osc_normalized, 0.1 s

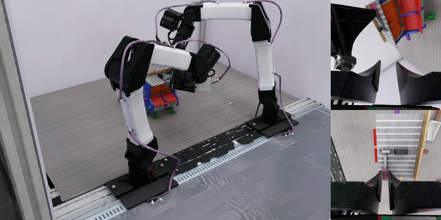R 285 -38 182, 2 49 -87, 100 -7 -2, 12. L 207 47 210, 85 -19 -48, -37 43 -82, 35. Camera -726 720 745, 71 -50 -50, -58 -82 0

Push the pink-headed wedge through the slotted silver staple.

[0.003, -0.008, 0.003, 0.009, -0.003, -0.007, 1.00, 0.000, -0.001, 0.002, 0.000, 0.000, 0.000, 0.21]
